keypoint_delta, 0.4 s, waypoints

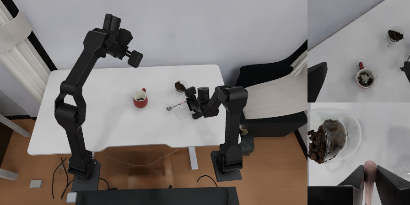R 209 961 588, -32 69 65, 34 72 -60, 9. L -105 616 616, 36 78 51, 82 0 -58, 86. Camera 1032, 1 86 51, 100 -1 0

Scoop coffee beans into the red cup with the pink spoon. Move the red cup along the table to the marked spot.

R526518469509516489494500495 L500500500
